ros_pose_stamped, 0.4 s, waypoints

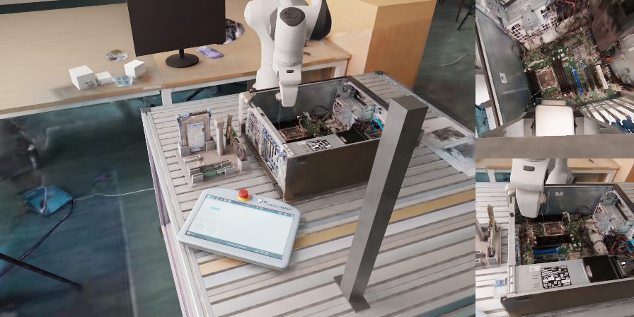R 388 145 223, -21 -7 -98, 90 37 -22, 44. Camera 1487 402 812, -74 -28 -60, -36 93 0
pose: {position: {x: 0.3877, y: 0.1448, z: 0.2227}, orientation: {x: -0.554, y: -0.825, z: 0.087, w: 0.070}}
gripper: {position: 0.0437}

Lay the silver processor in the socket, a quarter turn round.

pose: {position: {x: 0.3280, y: 0.1846, z: 0.1839}, orientation: {x: -0.438, y: -0.893, z: 0.096, w: 0.049}}
gripper: {position: 0.0413}
